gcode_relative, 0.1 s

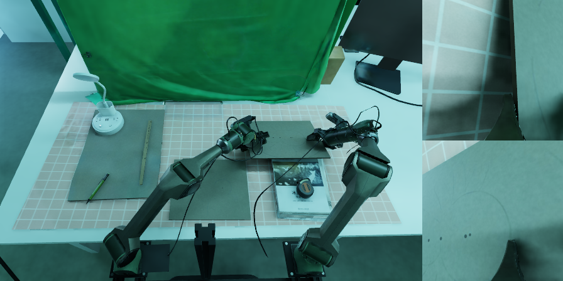R 443 -422 57, 37 40 -84, -17 -86 -48, 56. L 426 -162 55, 36 -37 -86, 15 -88 44, 56. Camera -135 33 908, 56 -1 -83, 1 -100 1

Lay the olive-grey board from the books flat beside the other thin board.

T1 G91 G1 X0.0 Y0.0 Z0.0 A0.0 B0.0 C0.0 S56.2
T2 G91 G1 X0.0 Y0.0 Z0.0 A0.0 B0.0 C0.0 S56.0
